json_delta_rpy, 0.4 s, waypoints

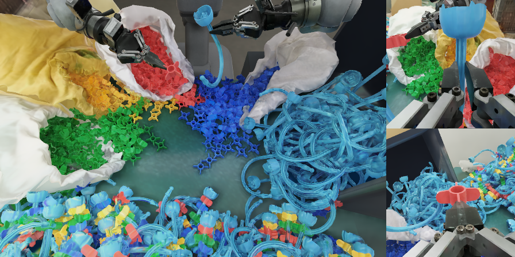R 612 -97 358, 51 85 -15, 81 -53 -24, 2. L 506 25 381, 5 -98 -21, -100 -5 0, 10. Camera 983 -26 757, -45 0 -89, -1 100 0

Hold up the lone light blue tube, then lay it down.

{"right": {"position": {"x": 3.0, "y": 19.5, "z": 11.7}, "rotation": {"roll": 6.6, "pitch": 0.5, "yaw": -4.8}, "grip": 0.00}, "left": {"position": {"x": -16.1, "y": 17.4, "z": 40.8}, "rotation": {"roll": -7.2, "pitch": 2.8, "yaw": 0.5}, "grip": 0.00}}
